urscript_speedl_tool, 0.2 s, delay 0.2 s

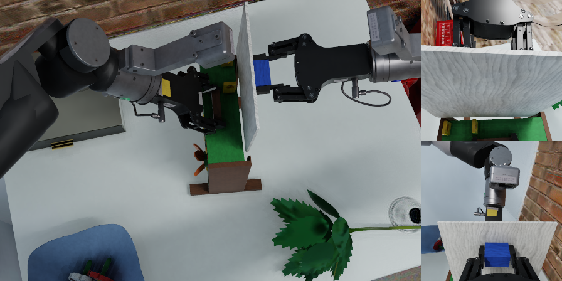R 73 652 294, -98 17 -6, -8 -10 99, 36. L 5 759 288, 64 76 6, 9 0 -100, 52. Camera 980, 0 96 29, 100 0 0

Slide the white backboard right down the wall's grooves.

speedl(in_tool([0.000, -0.018, 0.001, 0.00, 0.00, 0.00]), a=5) # right
rq_move(200) # right
speedl(in_tool([0.000, 0.002, 0.000, 0.00, 0.00, 0.00]), a=5) # left
rq_move(130) # left
